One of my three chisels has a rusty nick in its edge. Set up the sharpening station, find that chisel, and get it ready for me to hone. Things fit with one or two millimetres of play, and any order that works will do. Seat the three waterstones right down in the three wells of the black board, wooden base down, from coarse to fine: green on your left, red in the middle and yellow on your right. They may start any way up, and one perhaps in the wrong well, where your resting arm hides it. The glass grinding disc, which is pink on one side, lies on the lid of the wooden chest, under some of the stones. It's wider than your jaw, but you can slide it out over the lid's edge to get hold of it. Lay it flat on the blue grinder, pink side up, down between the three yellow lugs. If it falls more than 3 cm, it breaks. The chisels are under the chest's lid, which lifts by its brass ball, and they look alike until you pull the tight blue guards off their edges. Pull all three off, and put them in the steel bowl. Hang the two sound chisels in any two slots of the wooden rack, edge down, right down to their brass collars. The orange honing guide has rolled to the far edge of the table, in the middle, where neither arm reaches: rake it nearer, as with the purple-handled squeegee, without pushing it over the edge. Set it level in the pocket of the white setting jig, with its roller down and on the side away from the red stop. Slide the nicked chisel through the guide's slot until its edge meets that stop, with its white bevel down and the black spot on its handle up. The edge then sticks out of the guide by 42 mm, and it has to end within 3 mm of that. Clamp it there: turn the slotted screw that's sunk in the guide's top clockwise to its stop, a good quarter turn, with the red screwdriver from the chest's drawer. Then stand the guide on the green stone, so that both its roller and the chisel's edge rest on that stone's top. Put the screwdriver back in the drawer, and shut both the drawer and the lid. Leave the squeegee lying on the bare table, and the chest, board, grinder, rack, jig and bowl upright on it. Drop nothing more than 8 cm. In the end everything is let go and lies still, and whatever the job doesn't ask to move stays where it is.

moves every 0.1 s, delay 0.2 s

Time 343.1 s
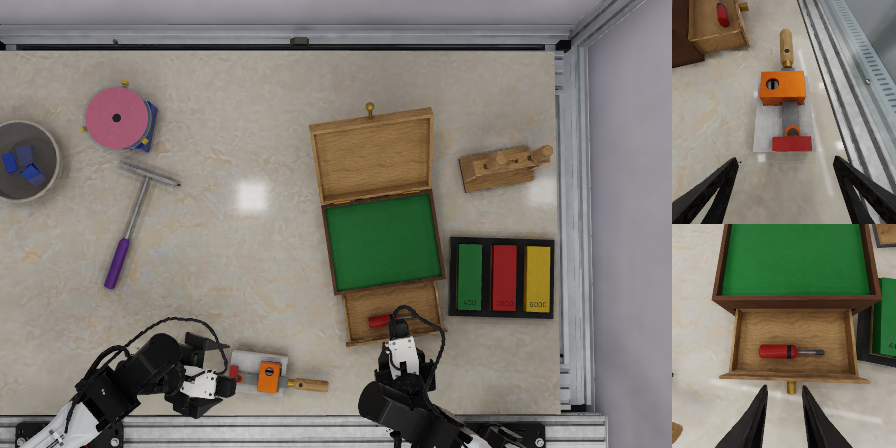C588 R531792212489583555598499520035 L452798198569572491488499401095

R506495498486473487500
R504495499486472489500
R503496499486471491500
R502496498487470493500
R501497498487469495500
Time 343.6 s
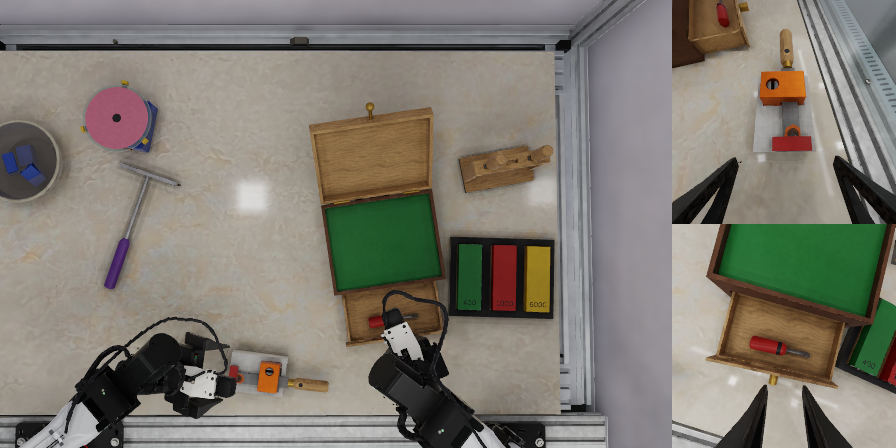C588 R534790214491591540589489545035 L452798198569572491488499401095

R500497498488469497500
R500498499489469499500
R499498499490468502500
R499498499491468504500
R497498500492468506500
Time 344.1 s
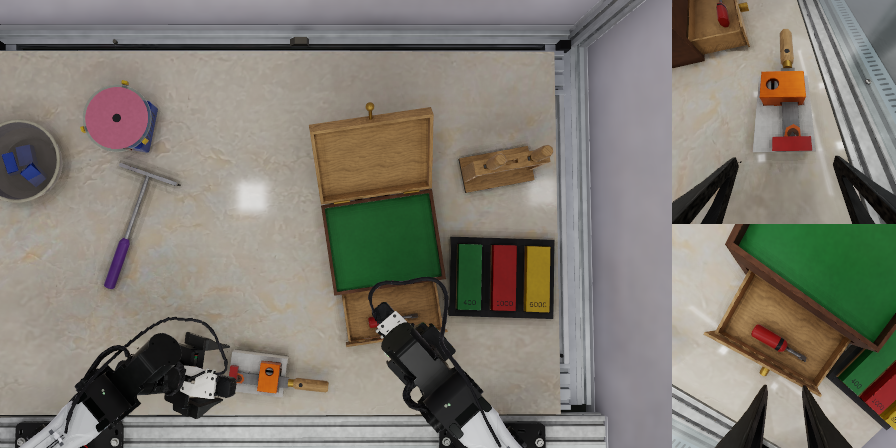C588 R536790215487596524570492571035 L452798198569572491488499401095

R496498500494468508500
R496498501494468510500
R496498500495468512500
R495498501496468513500
R494498500497468515500
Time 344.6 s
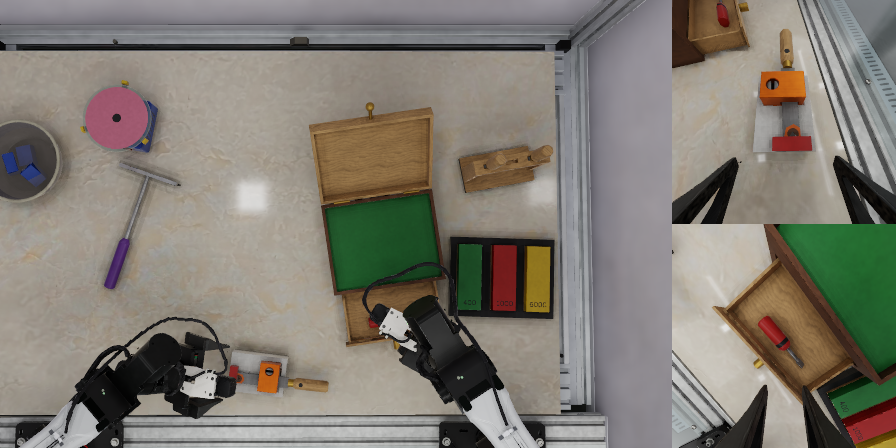C588 R538791217476597510544502590035 L452798198569572491488499401095

R493499500499469516500
R493500501501470518500
R493500501503473518500
R493500501504475519500
R492500501504479518500
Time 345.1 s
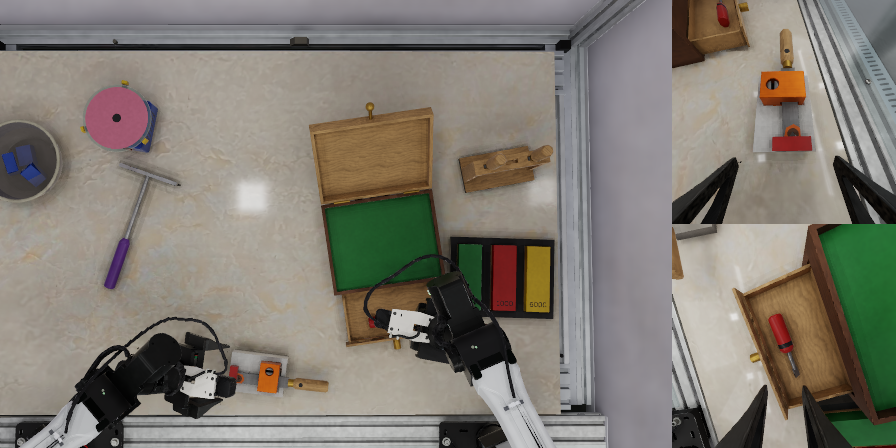C588 R539793219463593498514508599035 L452798198569572491488499401095

R492501501505480518500
R492503500505481518500
R493503499504482517500
R493501498503487514500
R493498497502491511500
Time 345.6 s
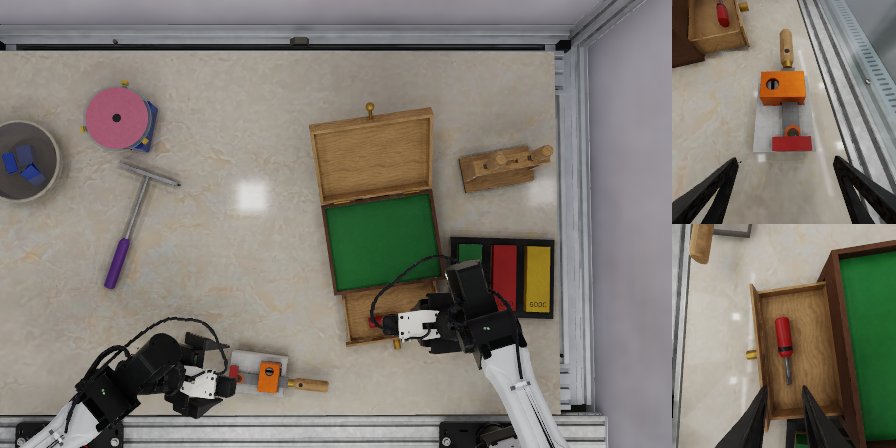C588 R539795220451587493492503600035 L452798198569572491488499401095

R493495497501495509500
R494496496500497508500
R495496496499499507500
R495496496499499507500
R496497497499500506500
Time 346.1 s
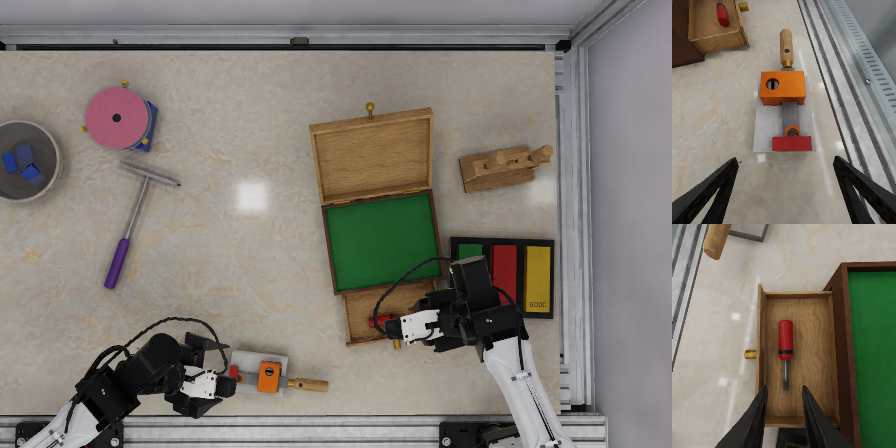C588 R538795220447585491484500599035 L452798198569572491488499401095

R496497498499500504500
R497498499
R499498499
hold
hold
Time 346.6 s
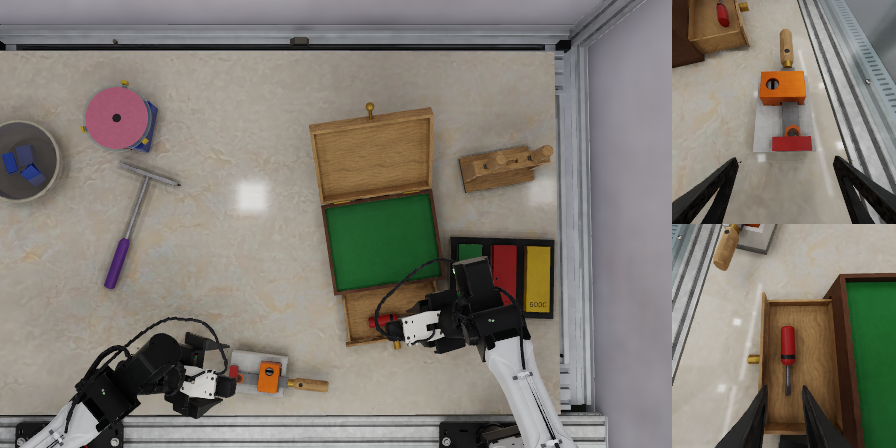C588 R537794220443582490484501599035 L452798198569572491488499401095

hold
R494509501
R489516501
R485521502
R487518502
R488516503
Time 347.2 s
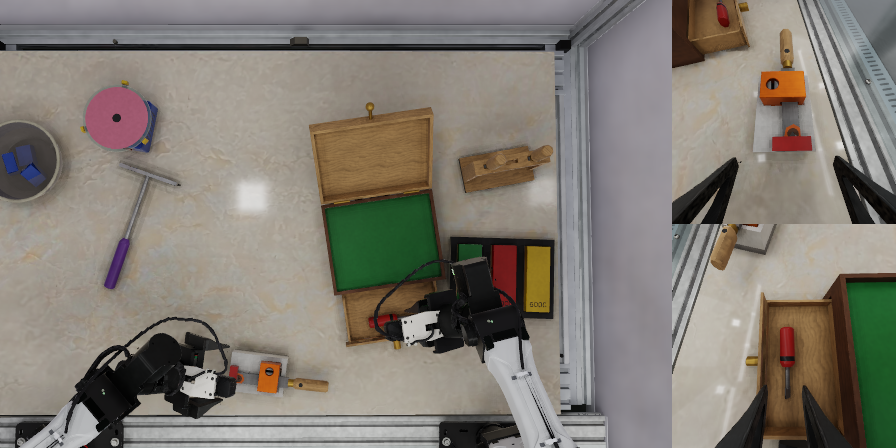C588 R536797220443581491484500599035 L452798198569572491488499401095

R490514503
R490514501
R490515500
R491514500
R492513500
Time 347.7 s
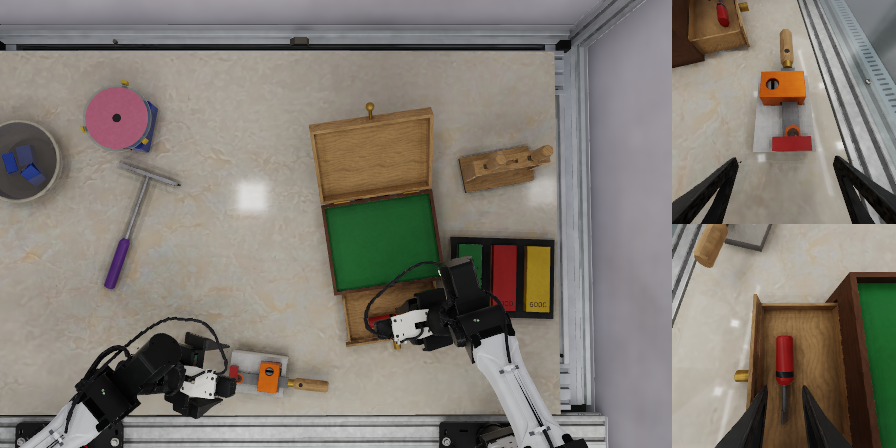C588 R532801220442581491484499599035 L452798198569572491488499401095

R493513500
R493513500
R495510500
R496508500
R498506500
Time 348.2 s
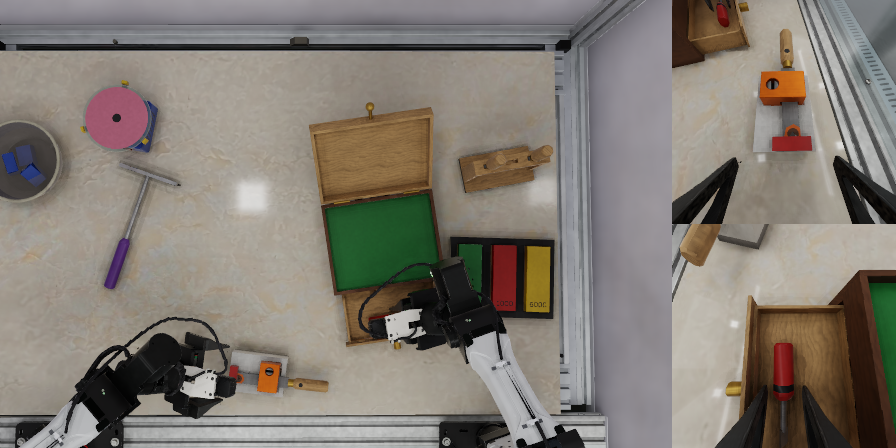C588 R530804220442581491484499599035 L452798198569572491488499401095

R499506499
R499506498
R499506498499500497500
R499506498
R501505499
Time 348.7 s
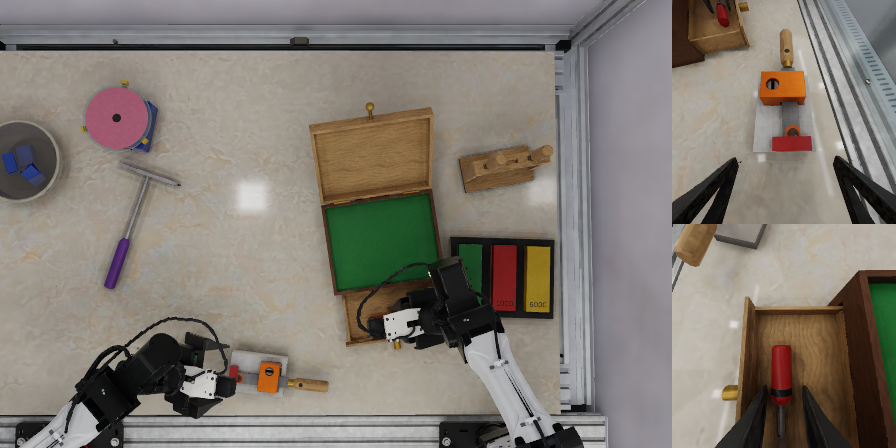C588 R529804220442581491484499599035 L452798198569572491488499401095

R502503501
R502502501
R502502501
R502502501500501499465
R502502501500501499465
